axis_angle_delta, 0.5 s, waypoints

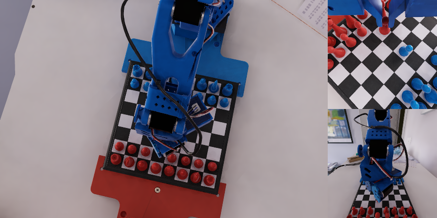R 223 -7 36, 0 1 -100, -77 -64 0, 5. Camera 329 11 701, -23 -5 -97, -20 98 0

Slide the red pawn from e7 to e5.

position: -1.7 -0.2 -0.5; rotation: -0.01 0.02 -1.00 10.1; gripper: 0.1
